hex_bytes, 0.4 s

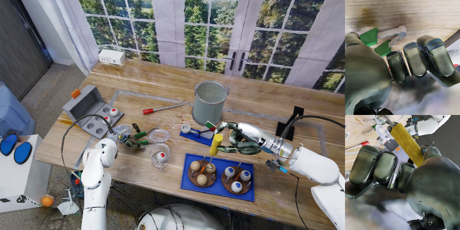R 140 609 344, -92 33 -21, 21 -2 -98, 21, tips -30 -150 240, -31 -186 242, -13 -141 144, 13 -141 142, 25 -150 134. L -154 873 513, 35 93 9, -33 3 94, 69, tips -45 127 240, -45 211 237, -10 148 141, 10 148 135, 28 157 124. Camera 895, 0 80 60, 100 0 0

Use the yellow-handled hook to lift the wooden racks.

82A807811800800800FFF8008008008008008008008008008008008008008008007EA7F67AA8008008003B3800800800800800800800800800800800800800800800
